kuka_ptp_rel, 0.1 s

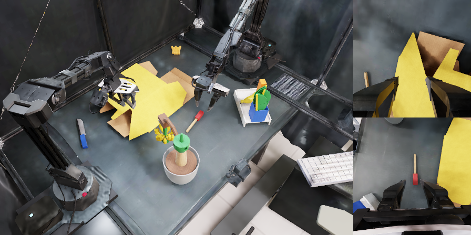R joints 7 -2 43 9 17 -13, -54 -92 66, -10 50 -86, 98 20 0, 42. L joints 29 -2 22 -13 69 -164, 111 154 139, -21 -10 -97, 94 27 -23, 41. Camera -510 512 918, 45 -44 -78, -71 -71 0

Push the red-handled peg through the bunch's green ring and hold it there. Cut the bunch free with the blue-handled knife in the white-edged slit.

R: PTP_REL {A1 -0.06, A2 -0.04, A3 0.10, A4 0.59, A5 -0.22, A6 -0.48}
R: GRIP(42.1)
L: PTP_REL {A1 1.19, A2 -0.62, A3 1.44, A4 0.77, A5 -0.57, A6 -0.75}
L: GRIP(41.5)
